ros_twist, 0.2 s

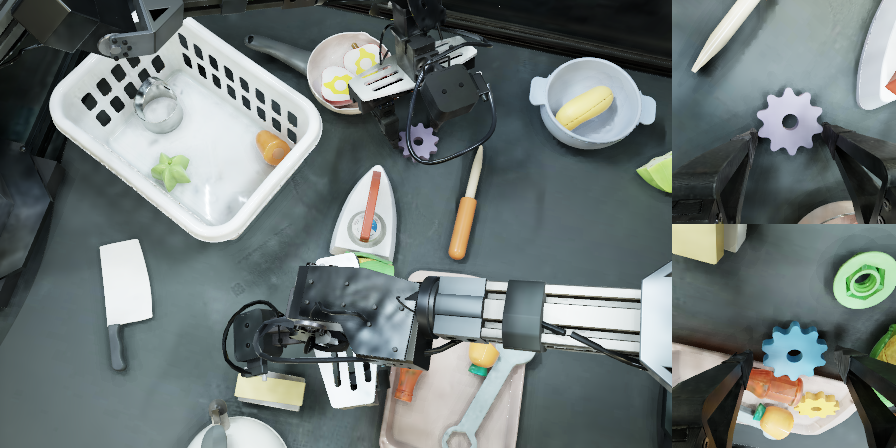R -32 -43 24, 0 -24 -97, 94 33 -8, 61. L 249 -41 13, -36 -24 -90, -64 77 5, 51. Camera -117 -24 719, 30 7 -95, 24 -97 0

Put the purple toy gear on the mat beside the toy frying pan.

right_twist: {linear: {x: -0.001, y: -0.003, z: -0.006}, angular: {x: 0.00, y: 0.00, z: 0.00}}
right_gripper: {position: 0.061}
left_twist: {linear: {x: 0.000, y: 0.000, z: 0.000}, angular: {x: 0.00, y: 0.00, z: 0.00}}
left_gripper: {position: 0.034}
